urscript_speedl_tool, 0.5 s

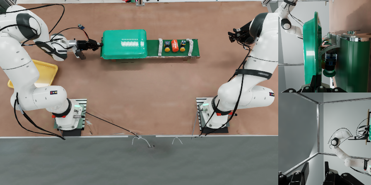R 583 770 613, -93 -38 0, -38 93 1, 32. L -293 944 644, 100 1 4, -1 100 2, 6. Camera 1068, -1 96 27, 100 1 0

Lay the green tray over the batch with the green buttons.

speedl(in_tool([0.000, -0.001, 0.000, 0.00, 0.00, 0.00]), a=5) # right
rq_move(163) # right
speedl(in_tool([0.001, 0.000, 0.000, -0.02, 0.00, 0.00]), a=5) # left
rq_move(168) # left
